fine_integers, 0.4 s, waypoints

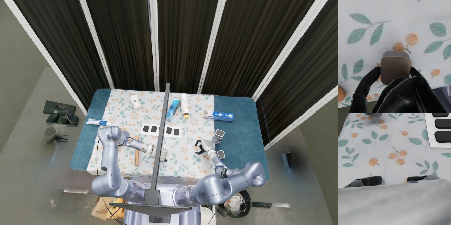R 349 -206 48, -5 76 -65, 100 3 -5, 43, tips -13 91 124, -25 126 141, -30 80 93, -38 85 71, -52 85 59. L 274 39 42, -14 4 -99, -29 -96 0, 46, tips 23 89 122, 42 128 137, 34 78 80, 43 82 63, 56 84 49. Camera -140 -34 1329, 52 3 -86, 7 -100 1
34946,-20647,4827,-16822,-16978,-7295,4307,-1341,9054,12436,-2536,12606,14101,-2952,7993,9346,-3770,8487,7118,-5193,8478,5871,27372,3860,4158,-30769,4571,2287,4567,2255,8873,12168,4195,12810,13731,3406,7822,8013,4333,8160,6332,5611,8363,4865

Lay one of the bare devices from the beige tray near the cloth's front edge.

34936,-20624,4817,-16833,-16978,-7292,4136,-1342,9051,12440,-2536,12611,14102,-2952,7993,9346,-3770,8487,7117,-5192,8478,5870,26026,1239,3516,-29955,7916,2185,3090,2288,8810,12241,4193,12839,13734,3406,7822,8013,4332,8160,6332,5611,8363,4865
